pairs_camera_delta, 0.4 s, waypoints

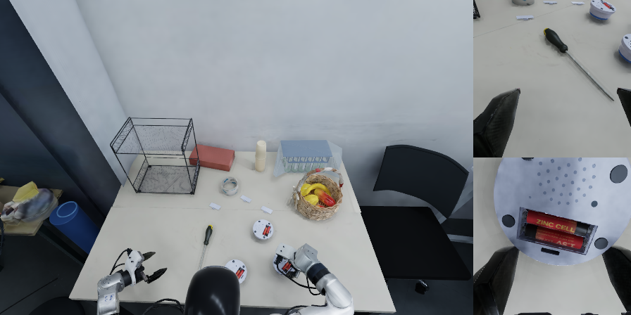R 217 430 921, -10 63 77, 56 -61 57, 69. L -285 379 870, 70 -18 69, 70 40 -59, 82. Camera 1000, -3 -69 -72

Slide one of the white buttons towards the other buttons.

R: position x=-14 y=-3 z=+3 rotation rx=+0.4 ry=+7.9 rz=+9.4 grip=-1 | L: position x=+0 y=+0 z=+0
